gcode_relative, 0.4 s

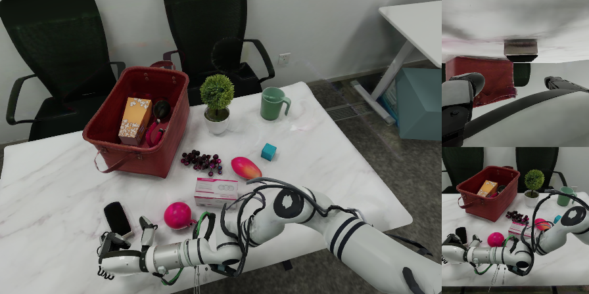R 504 333 67, 93 -8 -37, 9 100 2, 89, tips 8 32 158, 4 147 168, -5 87 92, -23 87 84, -42 90 82. Camera 158 229 764, 49 -33 -81, -57 -82 -1

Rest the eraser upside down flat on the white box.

G91 G1 X-0.2 Y-0.6 Z-2.2 A0.0 B0.1 C-0.4 S94.6
